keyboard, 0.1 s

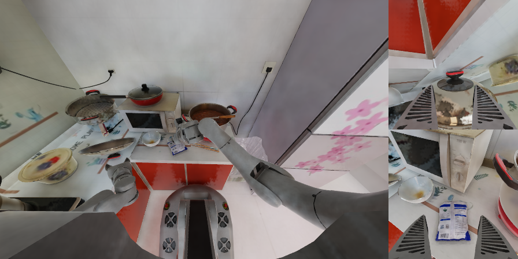R -112 539 519, -32 73 60, 88 0 47, 119. L -467 599 364, -64 43 63, -76 -27 -59, 91. Base. Camera 684, 0 66 75, 100 -1 0

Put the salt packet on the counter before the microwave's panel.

esc
